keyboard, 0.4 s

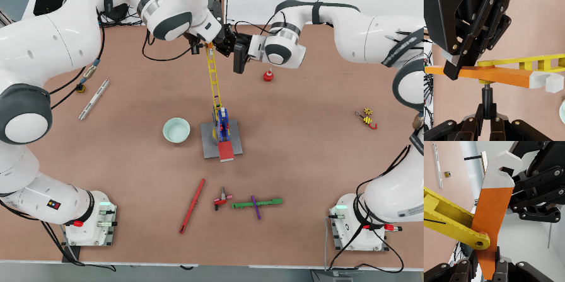R -31 735 728, -92 7 38, -3 -99 11, 26. L -84 725 676, -6 94 32, 11 33 -94, 14. Camera 1060, -2 93 38, 100 3 0

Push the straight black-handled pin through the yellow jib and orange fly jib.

R> x26 L> d9 f1 w2 l1 x14
